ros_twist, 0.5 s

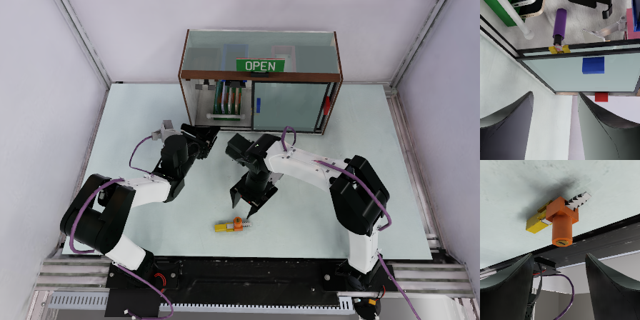R 173 20 93, -17 16 -97, -63 -77 -2, 50. L 399 112 155, 93 -31 -20, 10 -31 95, 43. Camera -169 6 955, 51 2 -86, 2 -100 -2

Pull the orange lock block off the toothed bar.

right_twist: {linear: {x: 0.000, y: 0.000, z: 0.000}, angular: {x: 0.00, y: 0.00, z: 0.01}}
right_gripper: {position: 0.050}
left_twist: {linear: {x: 0.001, y: -0.001, z: -0.001}, angular: {x: 0.00, y: 0.00, z: 0.00}}
left_gripper: {position: 0.044}
